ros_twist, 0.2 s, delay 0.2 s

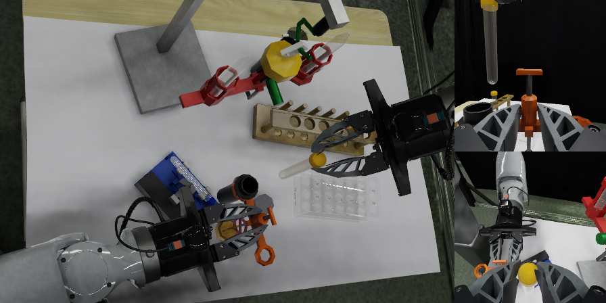R 288 -186 314, -14 75 -64, 98 18 0, 20. L 225 -143 184, 20 -98 6, -98 -20 0, 16. Camera 149 203 924, 22 -38 -90, -10 -93 37

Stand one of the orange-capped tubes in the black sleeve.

right_twist: {linear: {x: -0.010, y: 0.038, z: -0.003}, angular: {x: 0.00, y: 0.00, z: 0.00}}
right_gripper: {position: 0.000}
left_twist: {linear: {x: 0.000, y: 0.000, z: 0.000}, angular: {x: 0.00, y: 0.00, z: 0.00}}
left_gripper: {position: 0.000}
